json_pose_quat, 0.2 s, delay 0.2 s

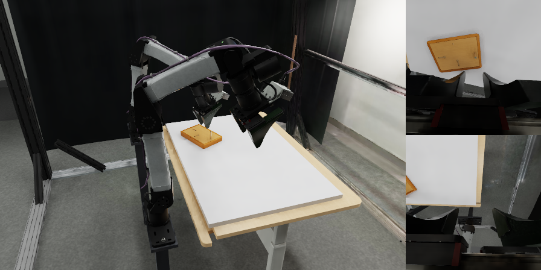R 275 -352 304, 46 2 -89, 2 -100 -1, 87. L 281 111 111, 38 10 -92, 26 -97 1, 45. Camera -74 -1043 731, 25 83 -49, 96 -29 0
{"right": {"position": [0.275, -0.352, 0.304], "rotation": [0.008, -0.971, -0.007, -0.237], "gripper": 0.087}, "left": {"position": [0.281, 0.111, 0.111], "rotation": [0.023, -0.971, -0.129, -0.200], "gripper": 0.045}}

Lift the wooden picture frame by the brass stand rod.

{"left": {"position": [0.291, 0.114, 0.086], "rotation": [0.027, -0.972, -0.127, -0.194], "gripper": 0.044}}
